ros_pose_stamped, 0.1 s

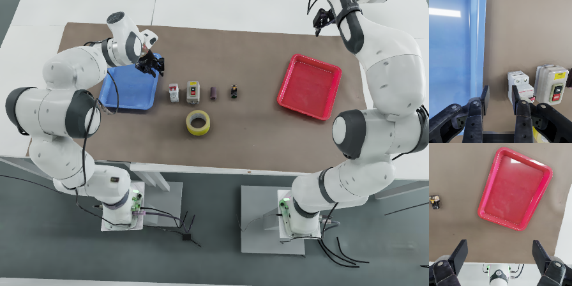R 547 -411 386, -3 -1 -100, 2 -100 1, 88. L 539 274 107, 1 -24 -97, 6 -97 24, 36. Camera -183 -6 1142, 35 0 -94, 4 -100 2
right_pose: {position: {x: 0.5472, y: -0.4105, z: 0.3864}, orientation: {x: 1.000, y: 0.012, z: -0.013, w: 0.005}}
right_gripper: {position: 0.0882}
left_pose: {position: {x: 0.5392, y: 0.2735, z: 0.1070}, orientation: {x: 0.992, y: 0.029, z: 0.000, w: 0.123}}
left_gripper: {position: 0.0356}

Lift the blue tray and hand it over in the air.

right_gripper: {position: 0.0881}
left_pose: {position: {x: 0.5400, y: 0.3057, z: 0.1104}, orientation: {x: 0.987, y: 0.011, z: -0.003, w: 0.159}}
left_gripper: {position: 0.0353}
